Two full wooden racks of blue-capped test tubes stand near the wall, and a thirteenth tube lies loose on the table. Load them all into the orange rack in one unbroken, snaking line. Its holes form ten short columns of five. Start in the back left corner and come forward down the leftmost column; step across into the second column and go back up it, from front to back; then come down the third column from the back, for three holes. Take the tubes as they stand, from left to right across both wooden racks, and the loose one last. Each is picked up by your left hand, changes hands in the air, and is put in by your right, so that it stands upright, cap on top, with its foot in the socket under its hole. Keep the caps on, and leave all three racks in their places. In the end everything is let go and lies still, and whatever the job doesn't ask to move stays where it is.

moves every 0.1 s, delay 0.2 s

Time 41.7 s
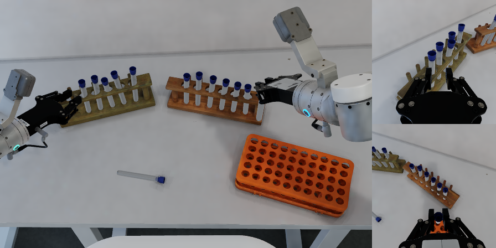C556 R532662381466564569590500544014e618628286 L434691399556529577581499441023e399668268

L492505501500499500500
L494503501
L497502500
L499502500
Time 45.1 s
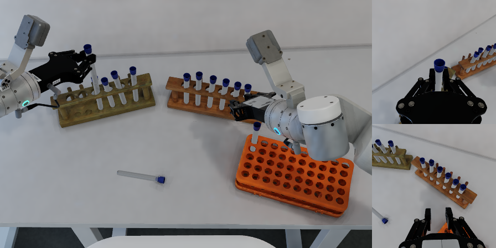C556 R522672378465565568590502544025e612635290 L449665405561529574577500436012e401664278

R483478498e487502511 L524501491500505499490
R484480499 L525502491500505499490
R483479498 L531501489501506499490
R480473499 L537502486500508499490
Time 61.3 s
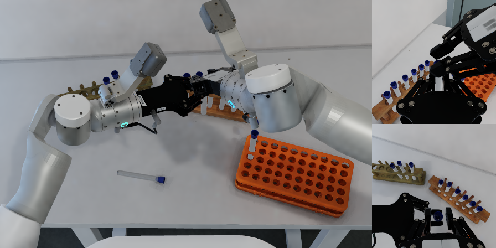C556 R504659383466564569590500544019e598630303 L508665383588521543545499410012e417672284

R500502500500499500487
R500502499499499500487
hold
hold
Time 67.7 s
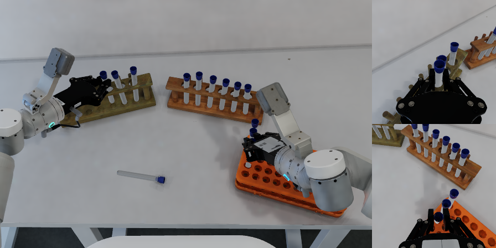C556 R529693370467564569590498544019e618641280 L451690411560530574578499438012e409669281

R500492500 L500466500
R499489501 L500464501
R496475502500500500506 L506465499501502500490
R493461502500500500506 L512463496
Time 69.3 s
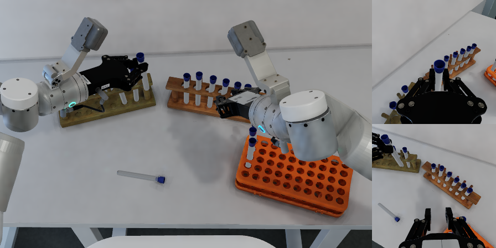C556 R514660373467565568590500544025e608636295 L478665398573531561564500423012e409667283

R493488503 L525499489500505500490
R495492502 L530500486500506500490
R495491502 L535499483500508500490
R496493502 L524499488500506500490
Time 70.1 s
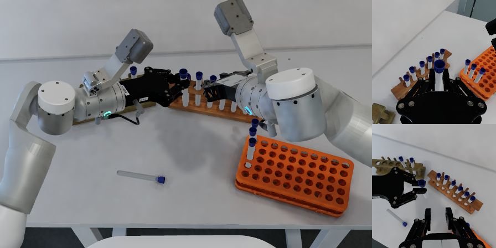C556 R509652375466565569590500544025e603633300 L499666387581532548551499414012e413668286

L513499494500503500490
L511499495
L507499497
L506500497500502500490
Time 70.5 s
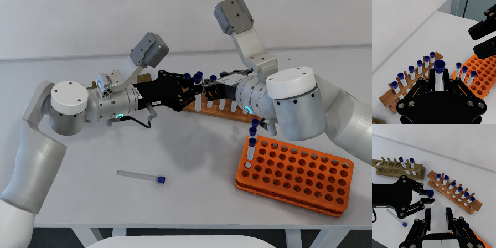C556 R509652375466564569590500544025e603631300 L505665384583533545547500412012e415668287

L506501497
L507500497
Re503493500 L508499496500502500490
Re503492499 L507500496
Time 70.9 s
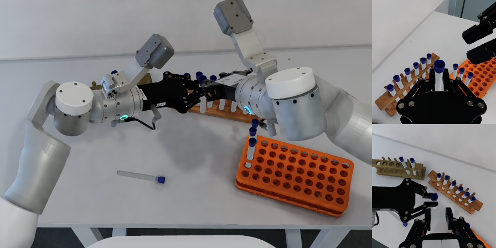C556 R509652375466565568590500544025e603631300 L507665383584533543546499411012e416668287

L504500498
hold
hold
hold
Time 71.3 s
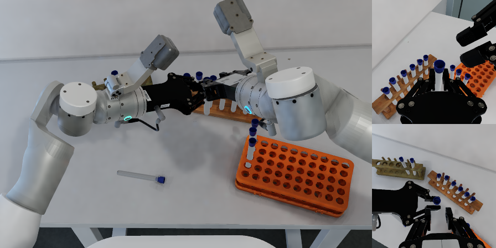C556 R509652375466565569590500544025e604629300 L509665382585533542545499411012e417669288

hold
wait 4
R497505504
R495510509 L499501500499500501490
R494515512
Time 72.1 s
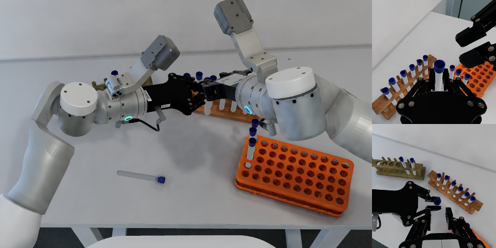C556 R509652375466564569590500544025e604629300 L509665382585533542545499410012e417669288

R493518514
R493516512
R494513510
R496507505500500500475
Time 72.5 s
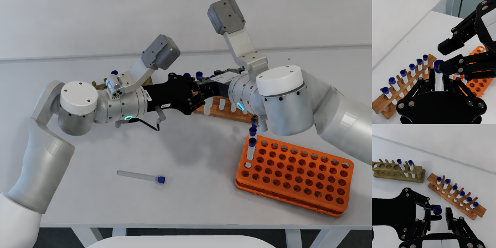C556 R507657381466564569590500544025e601631302 L509666382585533542545499410012e417668288

R499504501500500500475
R500502500500499500487
R500501500500500500487
R500502500500500500487
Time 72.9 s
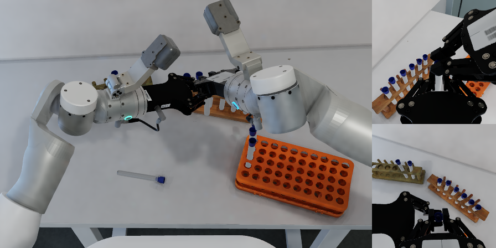C556 R505659383466564569590500544014e599632302 L509666382585534542544499410012e417668288

hold
hold
L500499500500500500514
L500499500500500500512
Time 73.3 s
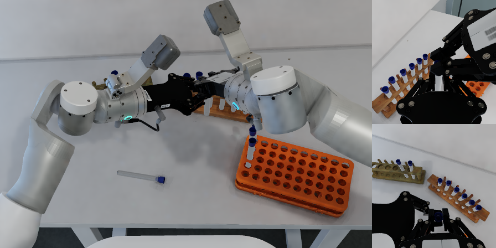C556 R505659383466564569590500545014e600632302 L509666382584534542545499410012e417668288

L500499500501500500509
hold
hold
hold
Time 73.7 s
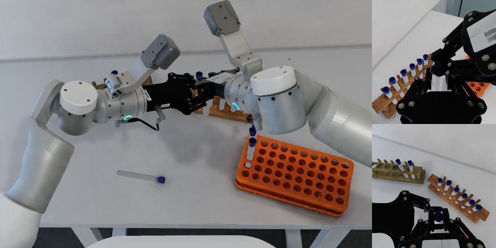C556 R505659383466564569590500544014e600632302 L509666382584534542545499410022e416668288

L495498497
L489496494
R504500497 L478499496500498500500
R507500494 L471503500
R511501490 L469510507500496500500
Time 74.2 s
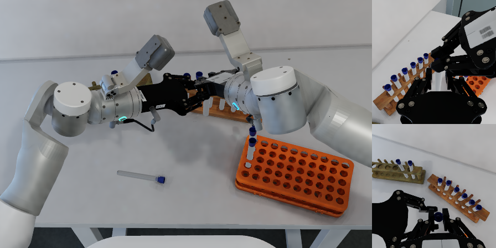C556 R506660382466564569590500545014e600632302 L505664381584533542545500411022e414668286

R515501487 L469515513500494500500
R517501486 L470519514499494499500
R510500491 L480512509500496499500
R512501489 L480513509500496500500
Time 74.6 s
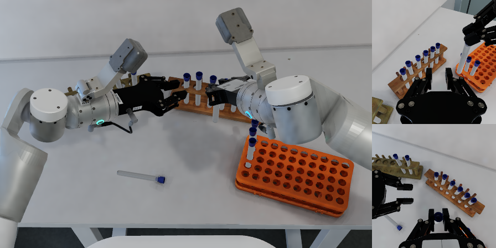C556 R511660378466564569590500545014e605632298 L493668384582533548550500414022e410668282

R518502484 L475515512500495500500
R522502482 L469518515500494500500
R514501487 L479513510500496500500
R512501489 L479514510499496500500
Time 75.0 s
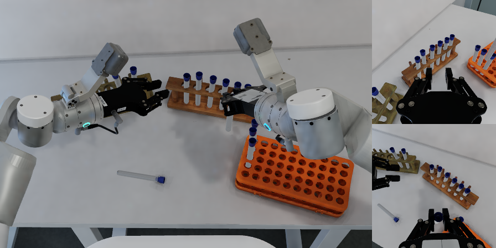C556 R518661373466564569590500544014e611632292 L484673389579532553556500417022e408669280

R513501488 L474515512500495499500
R515501488500500499490 L469518514500494499500
R510500491 L479514509500496500500
R506500494 L479513510500496500500
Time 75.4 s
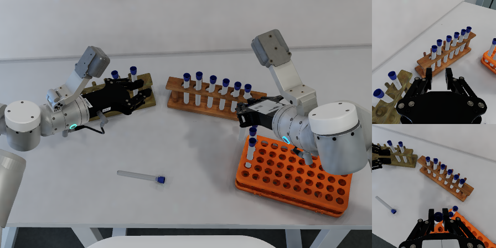C556 R524662368466564569590500544014e617631286 L474679394575531558561500421022e407669278

R504500495e503504494 L474515513500495499500
R505500496e503504494 L470518514499494499500
R503500497 L480512509500496500500
R501500498 L483509508500497500500
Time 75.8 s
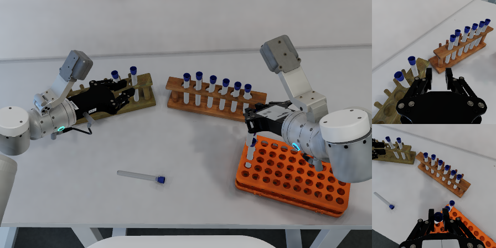C556 R527662366466565568589499545014e619631283 L464685399571530563567500425022e406669278

L483509509500497500500
L483509509500497500500
L488506507501498499500
L490505506500498499500
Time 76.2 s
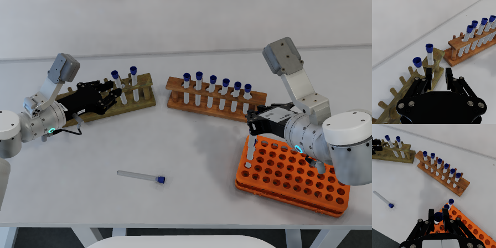C556 R527662365466565568589499545014e620631282 L456689403568531567570500429022e406668278

L492505505
L496501503500499500500
L497501502
L496502502501499500500
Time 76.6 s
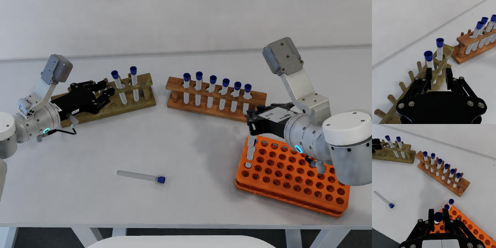C556 R527662365466565568589499545014e620631282 L452691405566530568572499431022e407668279

L494504503
L494504503500499500500
L496503503
L499501502
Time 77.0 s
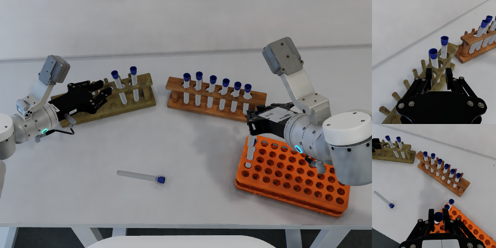C556 R527662365466565568589499545014e620631282 L450692406565530570573500432022e407668280

hold
hold
hold
hold
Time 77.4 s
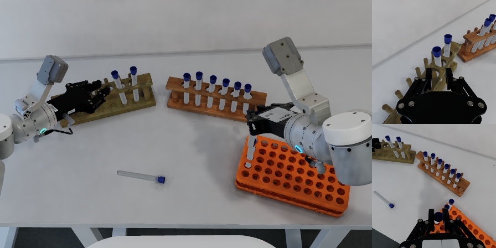C556 R527662365466565569589499545014e620631282 L449693407565530570573500432022e408668280

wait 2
R500506501 L504502505
R500513501501500499490 L508504509
R500527499 L512504512
R499536498 L513504514
R500533497 L511503512
R501532498 L509503510
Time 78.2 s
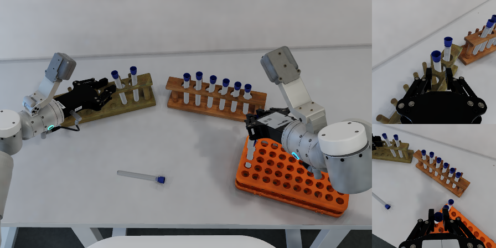C556 R527668366467563570589498545014e620634281 L453695410565530570573500432022e411668284

R500533500 L508504510
R500534498 L507502505500499500478
R499531498 L505500499500499499478
R499527498 L503500497500500499489
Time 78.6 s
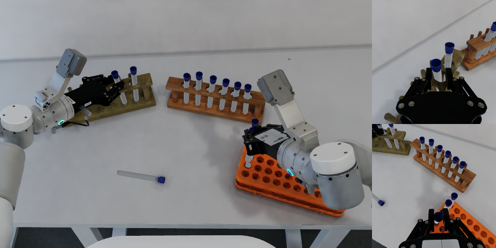C556 R527681365467563570590498545014e620637279 L457696414565530570573500432017e414667288

R499524498 L500502499500500500490
R499519499 L499494500500500500490
R500516499e497510498 L498487500
R500509499499500499514e498508498 L498473500
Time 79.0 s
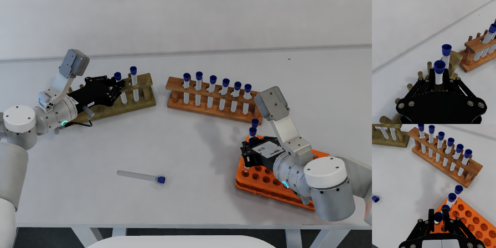C556 R527690365467564570590498545014e619640278 L458696414565529570573499432012e414667287

R500504499499500500506 L498465500
L498471500
R500497500 L498471501
R500492501 L499467501
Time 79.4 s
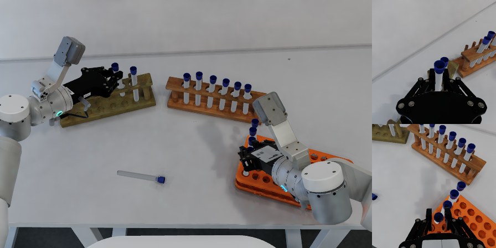C556 R527693365467564569589498545021e619642278 L458686413565530570573499432012e412666287

R500490501 L499466501
R497476502500500500506 L503466499
R495463503500500500506 L507462496500501500490
R488457508 L518471491501504500490
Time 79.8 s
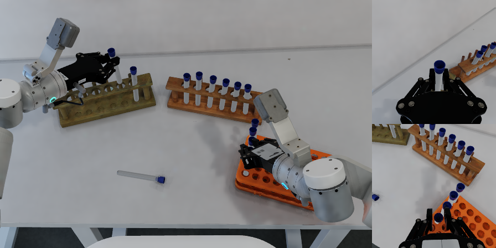C556 R527690365467565568590498545021e618642278 L458675413565530570573499432012e410664288

R484463510 L524486486501505501490
R482465511 L528496483500505501490
R490479508 L518499489500503500490
R490479508500500501500 L519501489500504500490
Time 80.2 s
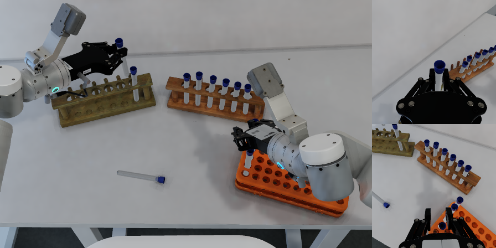C556 R523676367467565568589498545025e616639284 L466665409569530566570500428012e409663288

R488475508 L526502484499505500490
R484466511 L533501480499506500490
R489478508e488500512 L522501487500504500490
R490481507e489500510 L522501487500504500490
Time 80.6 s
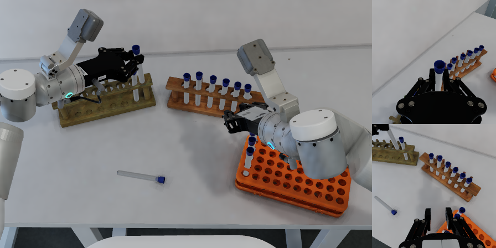C556 R518666370467565568590499545025e612638290 L475665403573530562565500424012e410665287

R489480507500500501500 L527501484500505500490
R487474508 L533501481500507500490
R492482506 L521501487499504500490
R495489504 L522501487499504500490
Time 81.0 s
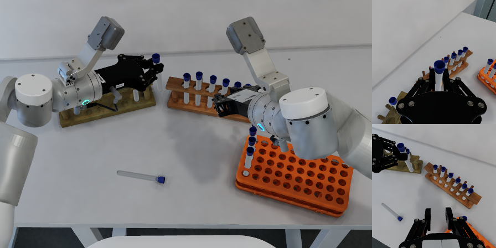C556 R513658373466565568589500545025e607637295 L485665397577530557559500420012e412666286

R496492503 L528501484500505500490
R495491503499500501500 L532501481500506500490
R497493503 L521501487500504501490
R499497502 L518501489500504501490
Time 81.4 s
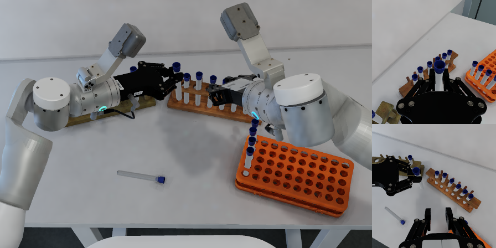C556 R511653374466564568589500545025e605635298 L496665391580531551554500416012e414668286

Re502492501 L518500489499504500490
Re502491501 L518499489500503500490
L514499492500503500490
L511500493
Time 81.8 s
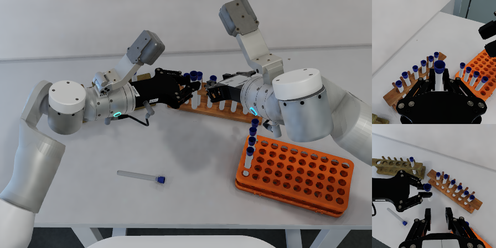C556 R511652375465564568590501544025e604633299 L503665386583532546549500413012e416668287

L509500495
L506500497
L505501496500502500490
L505501496
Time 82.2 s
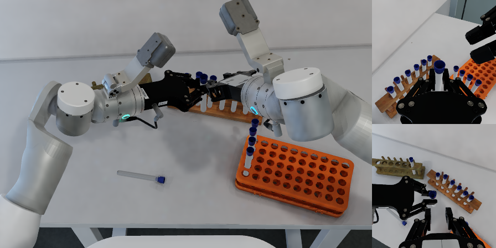C556 R511652375466565568590501545025e605632299 L508665384584532544547499412012e417669287

Re502493500 L506500497
Re503492500 L507500496500501500490
R502499501 L505500496
L502500498
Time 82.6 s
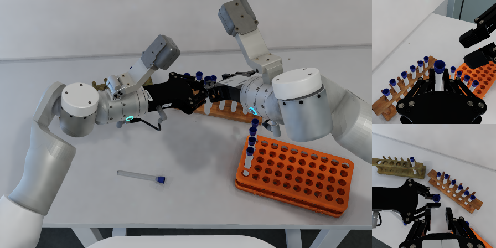C556 R510652374465565568589501545025e605631299 L510665382585532543545500411012e417669287

hold
hold
hold
hold
hold
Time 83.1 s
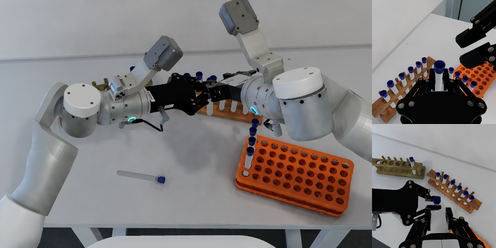C556 R511652375465565568589501545025e605630299 L511665382585532542545500411012e418669287

hold
R497505504
R495509508
R493514511
R492516514
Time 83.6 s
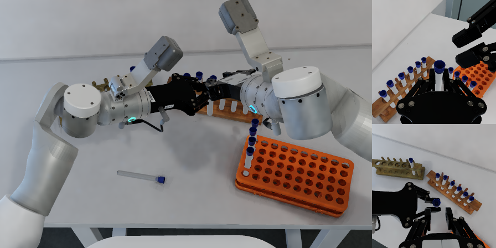C556 R510653376465564568590501545025e605630299 L511665381585532542545499410012e418669287

R492515512
R494512509
R496507504500500500475
R498504501500500500475
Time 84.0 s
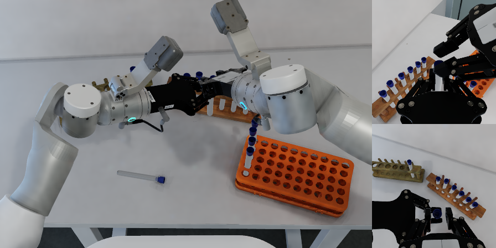C556 R508657381465564568590501545025e601632301 L511665381585532542545499410012e418669287

R500502500500500499487
R500502500500500499487
R500502500500500500487
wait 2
L500500500500500500514
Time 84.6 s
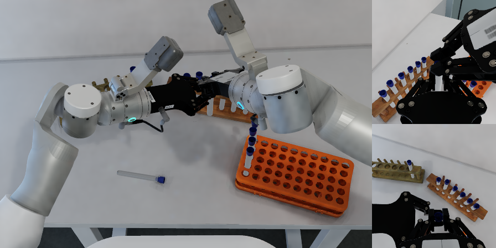C556 R507659382465564568589501545014e601633301 L511665381585532542545499411012e418669287

L500499500500500500513
L500499500500500500509
hold
hold
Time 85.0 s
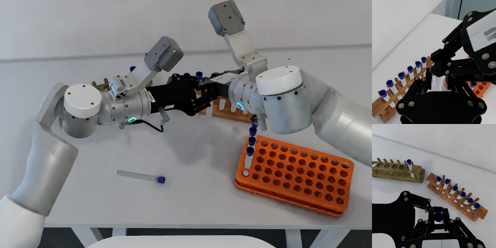C556 R507659382465564568590501545014e601633301 L511665381585532542545499411022e418669287

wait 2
L495498498
L489496495
R503500496 L480499496500499500500
R506500493 L473503499500497500500
R511501487 L471512508500495500500
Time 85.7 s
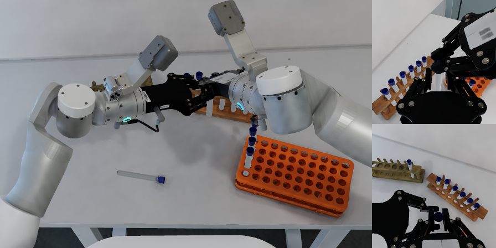C556 R507659382465564568590501545014e601633301 L508664380585531542545500411023e416669286

R514502483 L472518514500494500500
R515503482500500499490 L474520516499494500500
R516503480 L473520517499494500500
R518502477 L472521518500494500500
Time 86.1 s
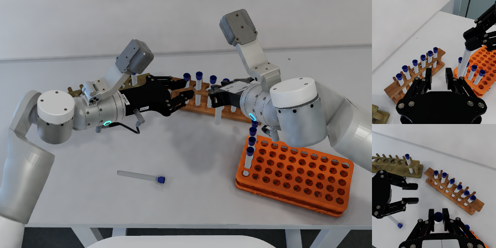C556 R512660377466564568590500545014e606633297 L497667384582531548550500413023e412670282

R520503476 L471522518500493500500
R513502485 L482515511499496500500
R510502487501500499490 L482514510499496500500
R511501484 L476516515500494500500
